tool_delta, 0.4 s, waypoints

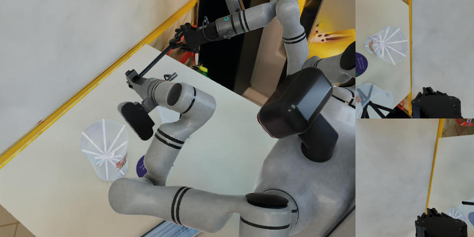R -7 771 819, -90 43 4, 40 87 -29, 11. L -118 774 670, -44 61 66, -52 -77 36, 11. Camera 1088, 0 81 58, 100 0 0

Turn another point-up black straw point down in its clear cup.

R500500500500500500496 L501500499500500500523
